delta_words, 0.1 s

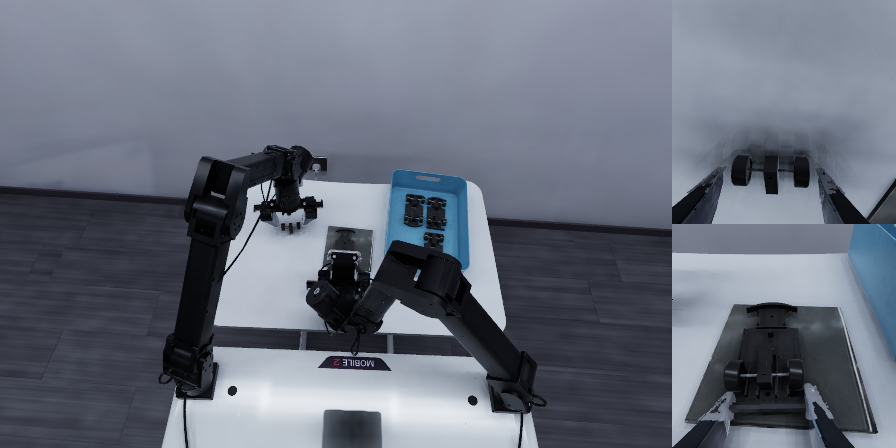R 30 921 469, 5 40 91, 100 0 -5, 49. L -110 911 588, -3 100 -1, 100 3 9, 61. Camera 938, 1 84 54, 100 -1 0

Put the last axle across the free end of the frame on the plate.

R close 10 L down 11 near 1 tipaway 0 close 1
